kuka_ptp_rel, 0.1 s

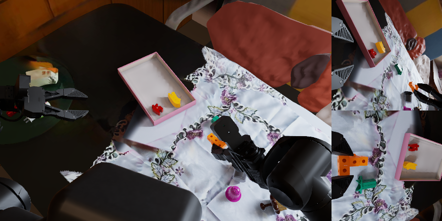R joints -37 -49 37 -136 -65 80 -13, 444 -102 114, 50 35 -79, 80 -54 27, 38. L joints 22 48 30 -105 21 3 -68, 409 348 142, 53 -71 -47, -85 -46 -26, 44. Camera 25 -70 876, 52 19 -83, 34 -94 0

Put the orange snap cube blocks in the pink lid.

R: PTP_REL {A1 -3.99, A2 1.08, A3 4.22, A4 0.89, A5 -0.89, A6 -0.13, A7 -0.85}
R: GRIP(0.0)
L: PTP_REL {A1 -2.25, A2 0.63, A3 -2.83, A4 0.67, A5 -0.37, A6 -1.34, A7 -0.16}
L: GRIP(42.8)
